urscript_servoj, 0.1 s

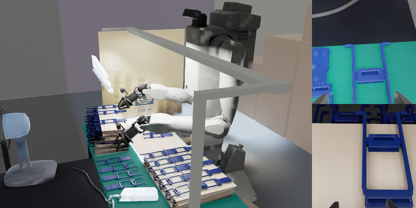R joints 14 1 -11 117 3 -46 7, 529 -307 214, 83 -8 -55, -9 -100 1, 37. L joints 7 11 -29 -90 32 34 -31, 636 63 117, 79 -4 -61, -6 -100 0, 53. Camera 950 1645 960, -31 -89 -34, -94 33 0
servoj([0.2428, 0.0192, -0.1866, 2.0426, 0.0586, -0.8058, 0.1265]) # right
rq_move(150) # right
servoj([0.1309, 0.1979, -0.5141, -1.5639, 0.5508, 0.5934, -0.5392]) # left
rq_move(104) # left

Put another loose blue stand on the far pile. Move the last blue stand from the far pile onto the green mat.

servoj([0.3083, 0.0097, -0.1492, 2.0758, 0.0127, -0.7912, 0.0683]) # right
rq_move(163) # right
servoj([0.1225, 0.2083, -0.5196, -1.6310, 0.5502, 0.6226, -0.5456]) # left
rq_move(63) # left
